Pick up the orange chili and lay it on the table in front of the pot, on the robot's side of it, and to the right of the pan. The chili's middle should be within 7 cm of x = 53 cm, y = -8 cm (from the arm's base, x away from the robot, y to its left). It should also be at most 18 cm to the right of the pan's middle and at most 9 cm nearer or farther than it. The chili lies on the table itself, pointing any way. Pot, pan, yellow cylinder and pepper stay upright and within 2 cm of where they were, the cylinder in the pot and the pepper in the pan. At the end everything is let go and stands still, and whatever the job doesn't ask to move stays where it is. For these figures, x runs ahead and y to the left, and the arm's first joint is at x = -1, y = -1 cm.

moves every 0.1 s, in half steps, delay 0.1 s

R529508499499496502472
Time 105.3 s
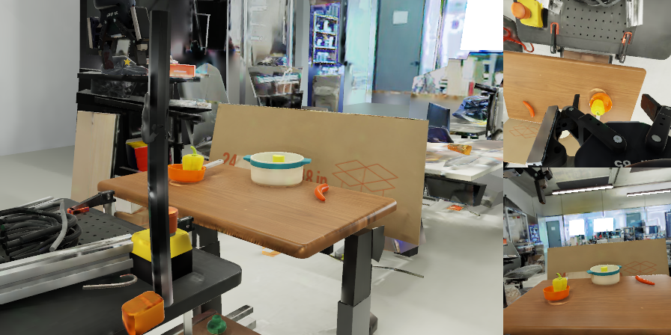C513 R438502485511599498418510556088e370398391

R556516500499494502472
R565518499501492503474
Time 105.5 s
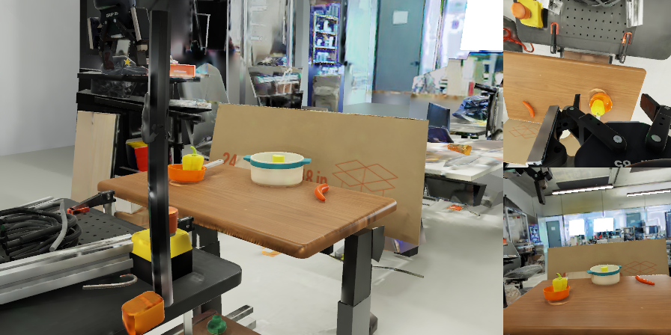C513 R439502485510599498417509556077e371398392

R586522501499490502483
R598524504499490502493
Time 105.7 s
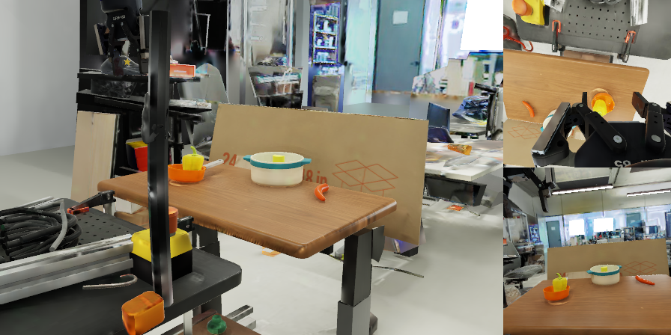C513 R442504484509600499417508555064e372397393

R610524506499490502500
R594520508499490502500
